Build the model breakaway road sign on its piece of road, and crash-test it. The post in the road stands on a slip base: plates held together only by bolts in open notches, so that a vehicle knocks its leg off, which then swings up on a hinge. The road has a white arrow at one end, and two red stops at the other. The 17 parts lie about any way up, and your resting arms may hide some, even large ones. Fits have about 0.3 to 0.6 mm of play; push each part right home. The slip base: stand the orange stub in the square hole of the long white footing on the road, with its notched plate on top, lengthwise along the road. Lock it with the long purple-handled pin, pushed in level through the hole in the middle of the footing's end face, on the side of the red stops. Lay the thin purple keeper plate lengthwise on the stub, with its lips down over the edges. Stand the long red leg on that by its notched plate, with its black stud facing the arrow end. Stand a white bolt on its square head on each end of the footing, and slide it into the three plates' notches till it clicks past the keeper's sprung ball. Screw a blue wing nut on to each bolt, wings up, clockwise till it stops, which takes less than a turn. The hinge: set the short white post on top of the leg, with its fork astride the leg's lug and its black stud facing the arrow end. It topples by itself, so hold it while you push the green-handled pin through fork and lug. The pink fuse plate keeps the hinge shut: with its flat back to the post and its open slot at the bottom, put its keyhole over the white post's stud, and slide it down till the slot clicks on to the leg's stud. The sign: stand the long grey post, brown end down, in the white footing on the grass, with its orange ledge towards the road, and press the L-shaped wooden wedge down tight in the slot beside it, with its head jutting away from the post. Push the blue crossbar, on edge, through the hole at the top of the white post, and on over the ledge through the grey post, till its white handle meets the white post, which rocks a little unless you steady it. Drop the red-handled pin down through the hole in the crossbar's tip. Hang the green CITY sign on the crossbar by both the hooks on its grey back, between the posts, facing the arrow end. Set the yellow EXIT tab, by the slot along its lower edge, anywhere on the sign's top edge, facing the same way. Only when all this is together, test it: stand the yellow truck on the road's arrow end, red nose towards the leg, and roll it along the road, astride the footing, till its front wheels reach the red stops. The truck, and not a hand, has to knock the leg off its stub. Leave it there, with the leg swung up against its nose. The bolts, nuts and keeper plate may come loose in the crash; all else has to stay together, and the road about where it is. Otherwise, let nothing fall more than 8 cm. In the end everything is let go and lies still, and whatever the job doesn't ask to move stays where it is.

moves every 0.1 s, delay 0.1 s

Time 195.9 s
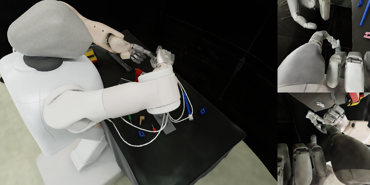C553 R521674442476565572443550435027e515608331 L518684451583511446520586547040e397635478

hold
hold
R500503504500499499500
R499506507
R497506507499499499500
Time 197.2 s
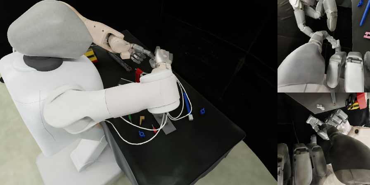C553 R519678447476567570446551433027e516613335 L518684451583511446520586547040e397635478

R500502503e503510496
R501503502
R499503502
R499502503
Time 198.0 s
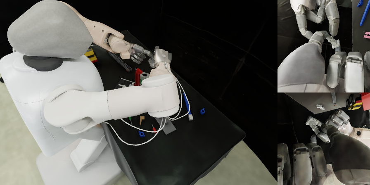C553 R519680449476567570446551433027e517618335 L518684451583511446520586547040e397635478

R500503502
R499503502
R499502502
hold
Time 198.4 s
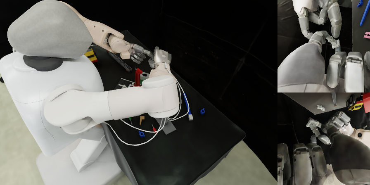C553 R518681450476567570446550433027e517619335 L518684451583511446520586547040e397635478

Re501505497
R500499500500500499484e501504496
R501501499499500500484
R500500500500500500495
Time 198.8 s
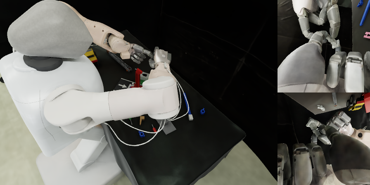C553 R518681450476567570446551433014e517620335 L518684451583511446520586547040e397635478

hold
hold
hold
hold
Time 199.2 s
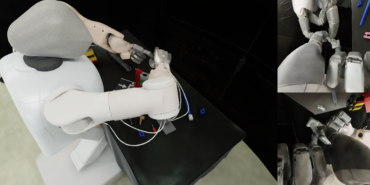C553 R518681450476567570446551433011e517620335 L518684451583511446520586547040e397635478

R500500500500499500489
R500500500500499500489
R500500500500500500492
R500500500500500500492
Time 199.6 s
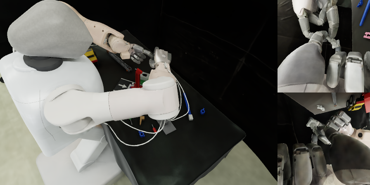C553 R518681450476567570446551433010e517620334 L518684451583511445520586547040e397635478

R500500500500500500493
hold
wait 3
L500500501501500500517
L500500501501500500517
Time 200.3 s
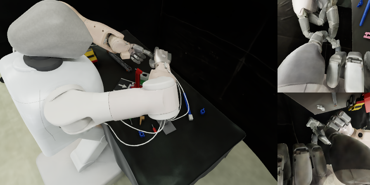C553 R518681450476567570446551433010e517620334 L518684451583511445520586547041e397635478

L500500500500500500510
hold
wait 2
L498500501
L497500502
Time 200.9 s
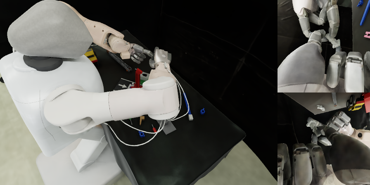C553 R518681450476567570446551433010e517620334 L518684451583511446520586548051e397635478

L495500503
L494499504
L494499504
L496500502
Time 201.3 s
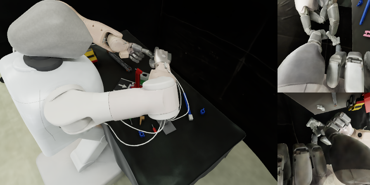C553 R518681450476567570446551433010e517620334 L516684453583511446520586547051e395635479

L497500502
L496500503
L496499503
L496499502
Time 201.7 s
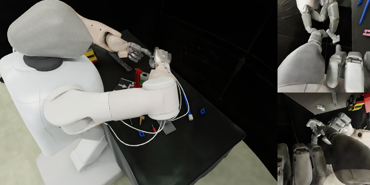C553 R518681450476567570446551433010e517620334 L514684454583511446520586547051e393634479

L496500502
L497500502
L497500502
L497500502
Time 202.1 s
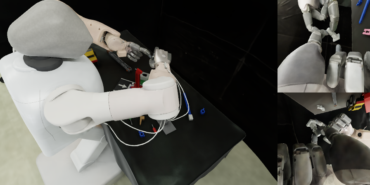C553 R518681450476567570446551433010e517620334 L513683455583511446520586547051e391634479

L497500502
L497499502
L497499502
L497500501
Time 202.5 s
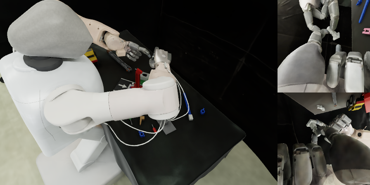C553 R518681450476567570446551433010e517620334 L512683456583511446520586547051e390633479

L497500501
L497500502
L498500502
hold
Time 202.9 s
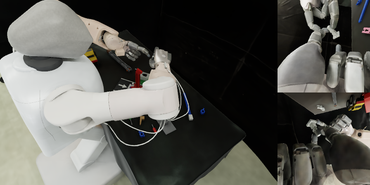C553 R518681450476567570446551433010e517620334 L510683456583511446520586547051e389633480

hold
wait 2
R499506498498499500493e500502500
R498523492492497501493e501507500
R496543484486495503493e501512500
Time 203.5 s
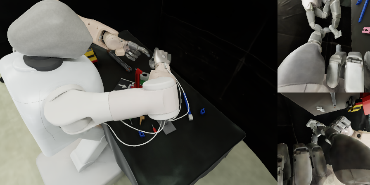C553 R518684449475569567447548430010e517621334 L510683456583511446520586548051e388633480

R493557475481493505493e501517500
R491563467478492506493e501519499
R490561462477492507493e501520498
R489554462479493508493e500518498
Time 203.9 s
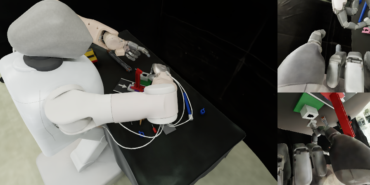C553 R515708437463583541453521414010e518628334 L510683456583511446520586548051e388633480

R491540468484494507493e500514499
R494523480491496504493e500508499
R498508493497499501493e500503499
hold
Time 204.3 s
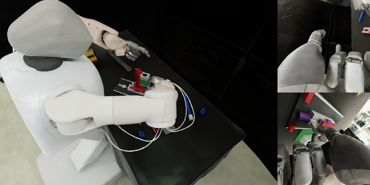C553 R512723426454586521458500409010e518633334 L510683456583511446520586548051e388633480

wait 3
R499501500
R498502501500501501493
R498502501
R499502501
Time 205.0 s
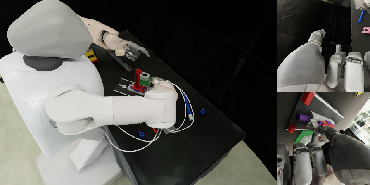C553 R511724426453586521458499409010e518634334 L510683456583511446520586548051e388633480

R499501501
R499501501
R497501502
R495500503
